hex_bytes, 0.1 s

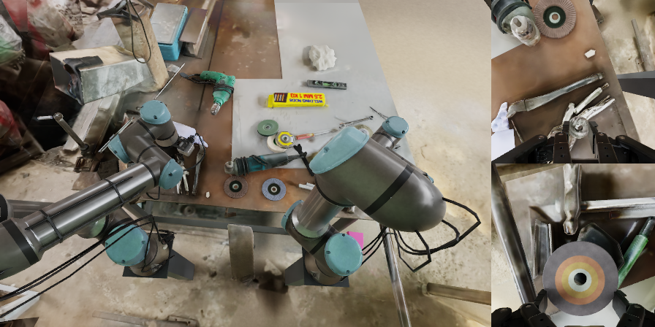R 486 990 488, 0 100 -1, -94 0 35, 84. L -254 900 475, 0 100 0, -45 0 -89, 28. Camera 1038, 1 89 46, 100 -1 0

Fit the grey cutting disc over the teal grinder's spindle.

82C8D07378017FF7157CC800800800800800800FFB
